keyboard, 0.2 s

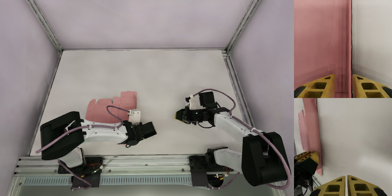R 147 784 329, -75 64 19, 65 76 0, 0. L -66 826 304, -4 79 61, 100 4 1, 18. Camera 852, 0 87 49, 100 0 0

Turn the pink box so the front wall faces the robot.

L> x18
